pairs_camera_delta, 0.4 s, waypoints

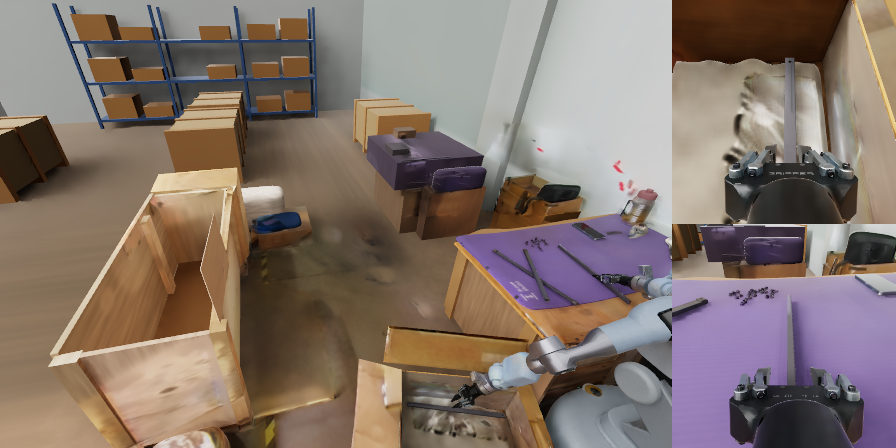R 1355 265 1601, -10 -3 99, 99 -6 10, 54. L 564 865 1493, -51 70 49, 12 -51 85, 29. Camera 1718, 0 -85 -53

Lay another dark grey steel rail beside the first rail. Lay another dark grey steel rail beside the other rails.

R: position x=+2 y=+9 z=+6 rotation rx=-0.2 ry=+0.3 rz=+0.3 grip=+2 | L: position x=+12 y=-108 z=-57 rotation rx=-5.0 ry=+4.2 rz=+1.3 grip=+1
